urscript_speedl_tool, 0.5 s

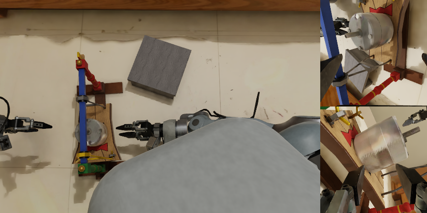R -144 1018 132, -99 14 0, -13 -91 39, 44. L -377 913 126, 69 73 -2, -73 69 -1, 100. Camera 1203, 0 98 22, 100 0 0

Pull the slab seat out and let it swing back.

speedl(in_tool([-0.015, -0.054, 0.007, -0.11, 0.12, -0.45]), a=5) # right
rq_move(142) # right
speedl(in_tool([0.000, 0.000, 0.000, 0.00, 0.00, 0.00]), a=5) # left
rq_move(1) # left
